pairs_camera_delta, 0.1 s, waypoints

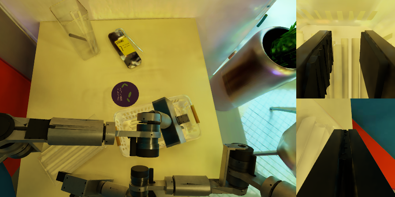R -296 269 618, -92 -3 40, -36 -37 -86, 0. L 111 97 668, 38 18 91, 29 91 -30, 23. Camera 750, 5 -32 -94

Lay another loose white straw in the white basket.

R: position x=+2 y=-1 z=+3 rotation rx=-0.4 ry=+1.1 rz=+0.0 | L: position x=-7 y=-11 z=-21 rotation rx=+0.0 ry=+0.1 rz=-0.3
